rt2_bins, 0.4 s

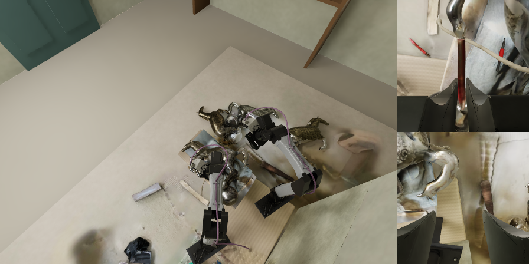R 297 -261 206, 43 3 -90, 22 -97 7, 60. L 278 43 101, 32 8 -94, 51 -85 10, 10. Camera 17 285 1257, 42 -25 -87, -51 -86 0

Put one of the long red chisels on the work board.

0 128 128 128 128 128 128 78 133 108 98 127 129 128 255
